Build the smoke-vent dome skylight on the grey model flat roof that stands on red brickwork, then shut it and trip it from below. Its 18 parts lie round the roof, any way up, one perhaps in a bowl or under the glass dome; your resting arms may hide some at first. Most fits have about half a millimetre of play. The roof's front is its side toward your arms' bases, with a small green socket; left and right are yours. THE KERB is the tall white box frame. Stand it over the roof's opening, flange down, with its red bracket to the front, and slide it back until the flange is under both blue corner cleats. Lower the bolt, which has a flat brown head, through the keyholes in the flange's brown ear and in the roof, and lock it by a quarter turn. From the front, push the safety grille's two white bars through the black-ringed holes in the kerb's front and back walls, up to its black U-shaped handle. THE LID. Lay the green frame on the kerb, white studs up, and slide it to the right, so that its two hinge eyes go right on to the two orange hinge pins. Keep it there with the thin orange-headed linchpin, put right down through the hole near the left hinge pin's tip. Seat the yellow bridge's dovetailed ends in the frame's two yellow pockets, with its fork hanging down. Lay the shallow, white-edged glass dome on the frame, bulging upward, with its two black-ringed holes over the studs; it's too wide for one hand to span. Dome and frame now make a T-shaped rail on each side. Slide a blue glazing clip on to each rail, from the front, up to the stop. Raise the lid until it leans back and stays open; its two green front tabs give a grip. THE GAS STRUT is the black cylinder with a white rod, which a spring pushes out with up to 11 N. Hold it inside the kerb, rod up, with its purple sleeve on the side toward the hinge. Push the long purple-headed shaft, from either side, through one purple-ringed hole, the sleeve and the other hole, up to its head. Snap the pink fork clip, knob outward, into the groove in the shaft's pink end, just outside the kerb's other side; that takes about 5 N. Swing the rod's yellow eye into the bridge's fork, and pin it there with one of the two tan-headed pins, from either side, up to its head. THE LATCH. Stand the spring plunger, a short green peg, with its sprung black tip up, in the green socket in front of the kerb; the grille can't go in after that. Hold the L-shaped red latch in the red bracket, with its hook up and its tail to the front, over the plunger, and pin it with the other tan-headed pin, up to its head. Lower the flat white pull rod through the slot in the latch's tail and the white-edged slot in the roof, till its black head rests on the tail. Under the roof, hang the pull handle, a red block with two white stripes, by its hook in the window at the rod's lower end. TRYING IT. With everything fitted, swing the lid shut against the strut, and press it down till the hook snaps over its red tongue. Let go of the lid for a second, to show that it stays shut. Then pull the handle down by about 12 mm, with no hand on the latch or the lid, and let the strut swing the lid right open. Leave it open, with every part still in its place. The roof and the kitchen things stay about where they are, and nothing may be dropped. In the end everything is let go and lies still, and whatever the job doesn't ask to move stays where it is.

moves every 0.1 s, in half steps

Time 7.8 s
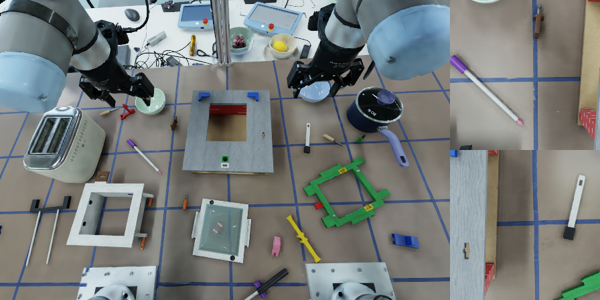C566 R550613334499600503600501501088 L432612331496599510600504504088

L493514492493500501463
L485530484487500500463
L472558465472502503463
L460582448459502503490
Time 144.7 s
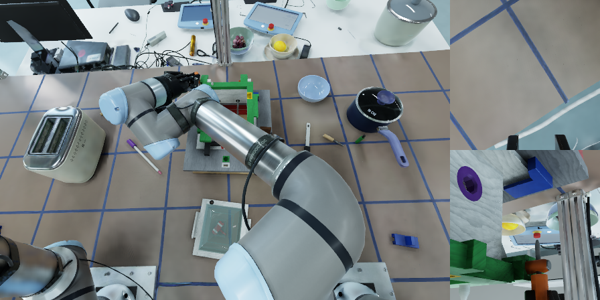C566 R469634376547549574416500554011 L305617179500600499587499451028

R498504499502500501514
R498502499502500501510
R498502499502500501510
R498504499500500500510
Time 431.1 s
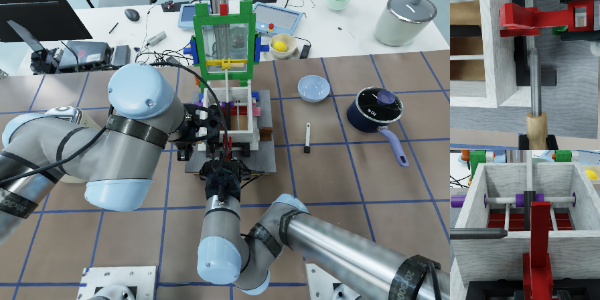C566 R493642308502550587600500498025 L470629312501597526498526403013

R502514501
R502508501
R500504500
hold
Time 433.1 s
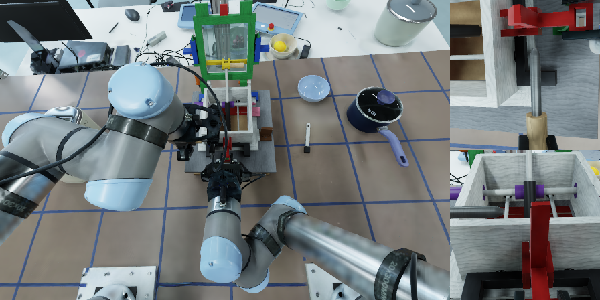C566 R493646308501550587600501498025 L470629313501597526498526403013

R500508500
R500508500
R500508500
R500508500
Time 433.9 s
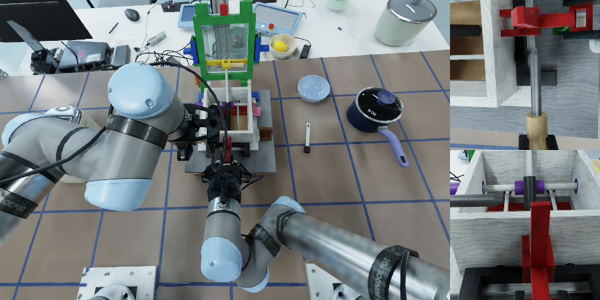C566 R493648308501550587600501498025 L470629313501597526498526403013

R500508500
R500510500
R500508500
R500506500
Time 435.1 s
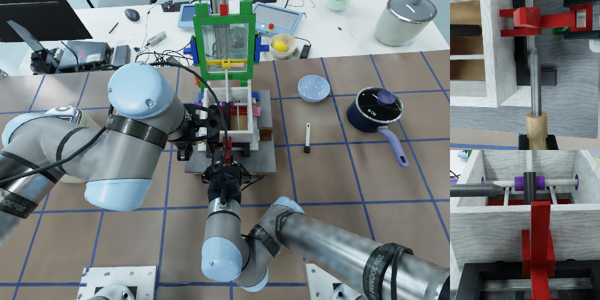C566 R493649308501550587600501498025 L470629313501597526498526403013

L501562518
L500588524
L501598527
L501600527499498502490
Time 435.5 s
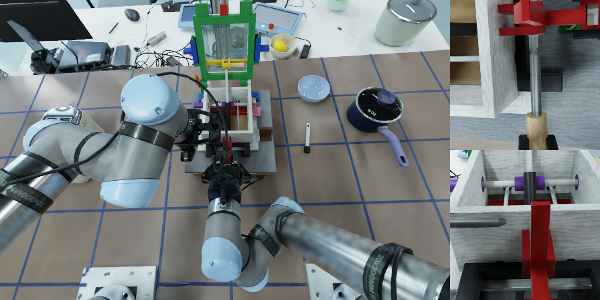C566 R493649308501550587600501498025 L470638315501597526498526403013

L501588522
L501574518
L499552513
L499534506
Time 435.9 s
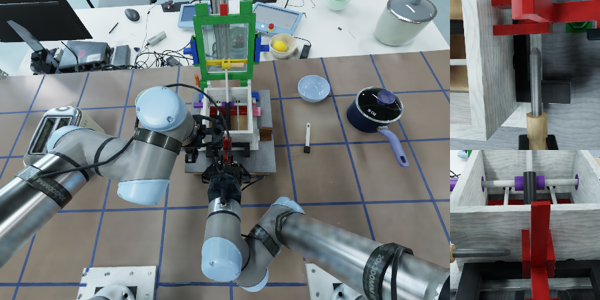C566 R493650308501550587600501498025 L470646317500597526498526403013

L498520504
L499512502
L498508499
L498506499
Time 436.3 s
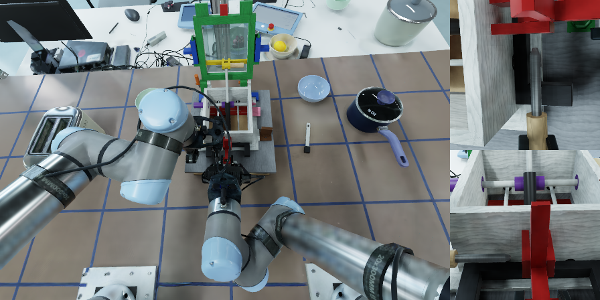C566 R493649308501550587600501498025 L470648318500597526498526403013

L498506499
hold
hold
hold
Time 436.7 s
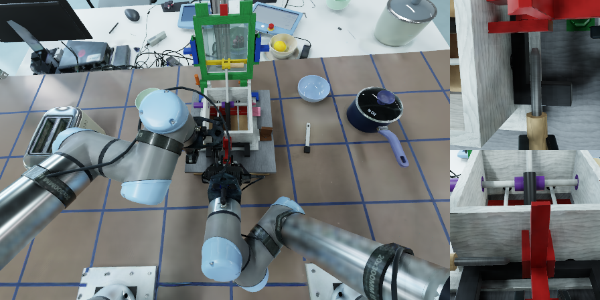C566 R493649308501550587600501498025 L469649318500597526498526403013

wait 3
L509498500
L517496501
L515496500
L513496500
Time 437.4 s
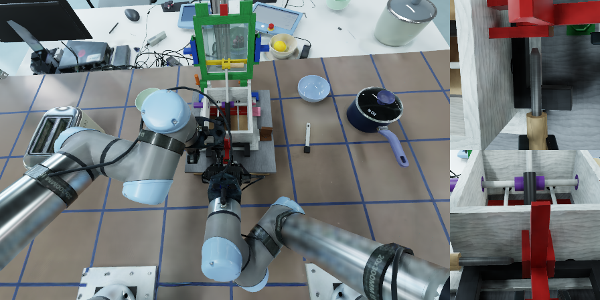C566 R493649308501550587600501498025 L470649318500597526499526403013

L509498500
L506498501
L504498500
hold
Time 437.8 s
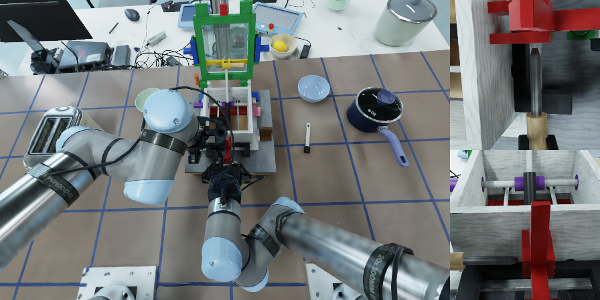C566 R493649308501550587600501498025 L471649318500597526499526403013

hold
L503500499
L504500500
L504500500
L506500501
L506500501
L506500501
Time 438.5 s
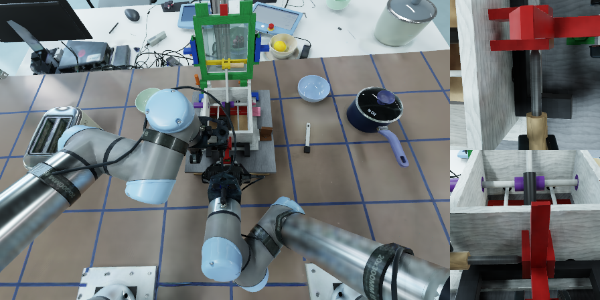C566 R493649308501550587600501498025 L472648318500597526498526403013

L506500501
L507500499
L507500499
L507500499
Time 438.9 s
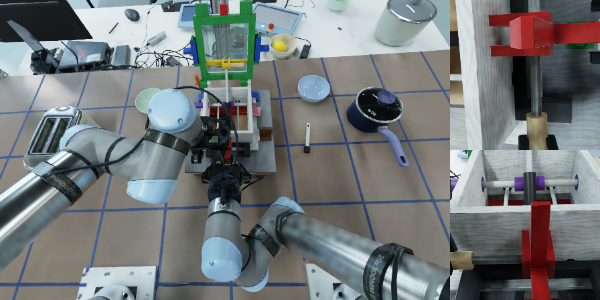C566 R493649308501550587600501498025 L473648318500597526498526403013

L507500499
L507500499
L507500499501502498490
L509500500
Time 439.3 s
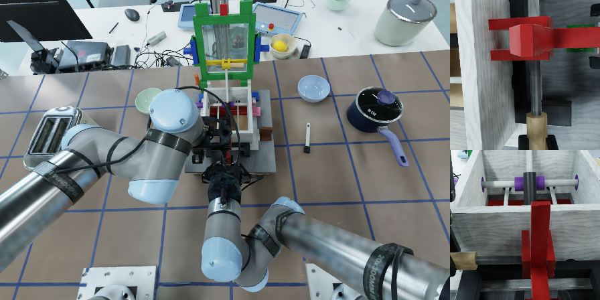C566 R493649308501550587600501498025 L474648318500597526498526403013

L509500500
L509500500
L509502500
L509500500
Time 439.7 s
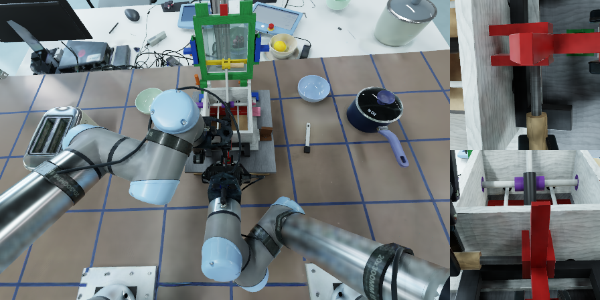C566 R493649308501550587600501498025 L475648318500597526498526403013

L506500501
L504500500
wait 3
L503500499
L504500500
L507500499
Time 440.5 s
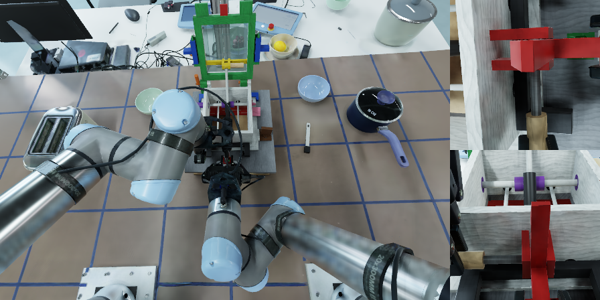C566 R493649308501550587600501498025 L475648318500597526498526403013

L509502500
L509502500
L509500500
L507500499
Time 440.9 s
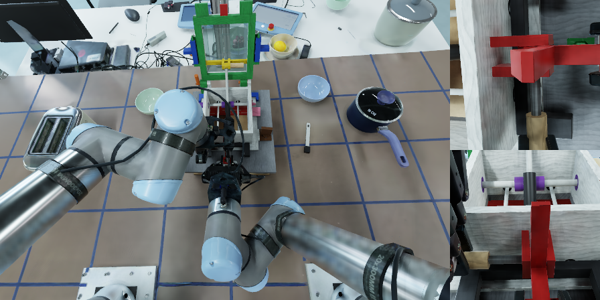C566 R493649308501550587600501498025 L477648318501597526498526403013

L507500499
L507500499
L507500499
L507500499
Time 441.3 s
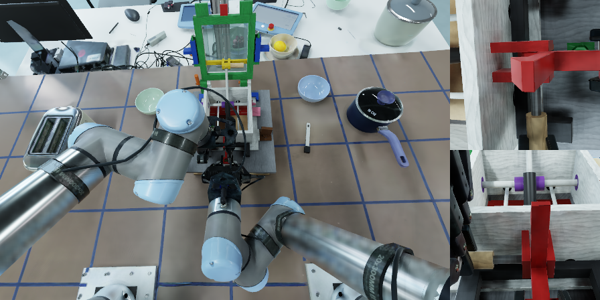C566 R493649308501550587600501498025 L477648318501597526498526403013

L507500499
L507502499
L506502501
L504502500
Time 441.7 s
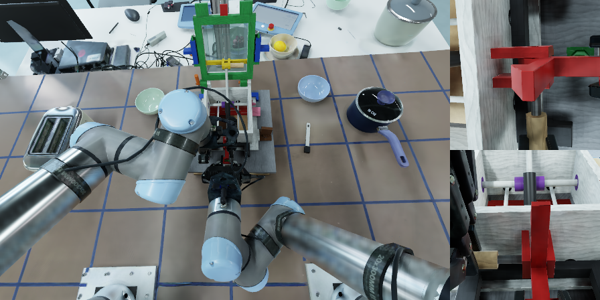C566 R493649308501550587600501498025 L478648318501597526498526403013

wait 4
L500500500
L503500499
L504500500
L507500499
L507500499
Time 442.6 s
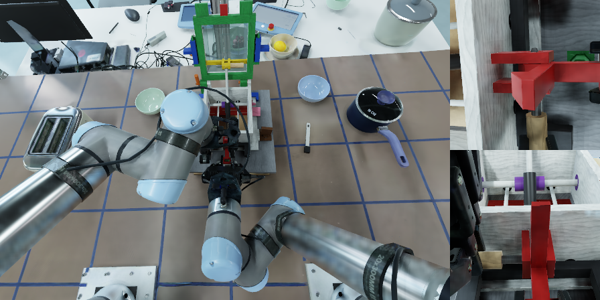C566 R493649308501550587600501498025 L479648318501597526498526403013

L507500499
L507500499
L507500499
L507500499
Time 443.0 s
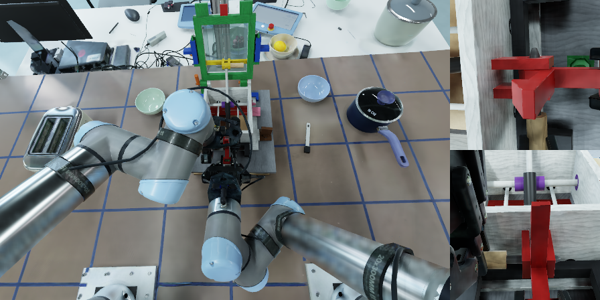C566 R493649308501550587600501498025 L480648318501597526498526403013

L507500499
L507500499
L507500499
L507500499
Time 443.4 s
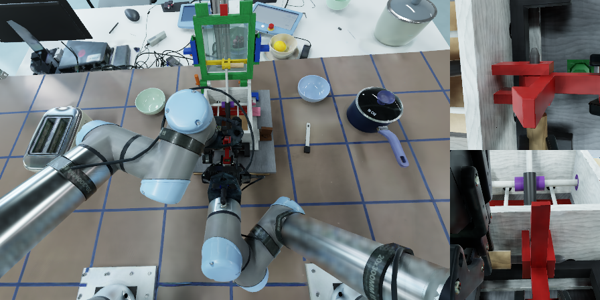C566 R493649308501550587600501498025 L481648318501597526498526403013

L507500499
L507500499
L507500499
L507500499
